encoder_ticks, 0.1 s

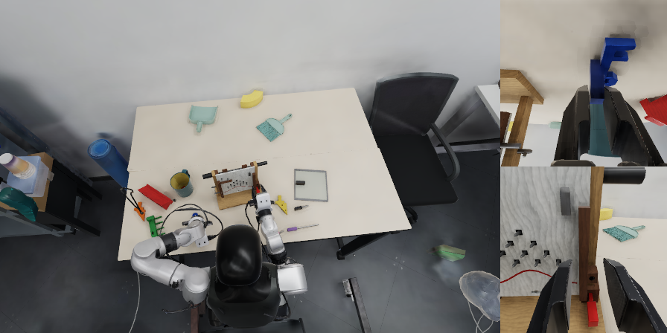R joints -18 2 13 -31 0 38 -6, 356 -51 134, 98 21 -7, 21 -98 0, 27. L joints 101 128 85 -31 53 4 -54, 263 194 36, 54 13 -83, -24 97 -1, 12. Camera -85 -32 1110, 48 0 -88, -3 -100 -2
1839,2075,2195,1698,2053,2476,1974,27,3202,3503,3014,1692,2648,2097,1438,12

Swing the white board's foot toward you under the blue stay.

1839,2075,2195,1698,2053,2476,1974,28,3128,3433,3053,1638,2567,2024,1400,0
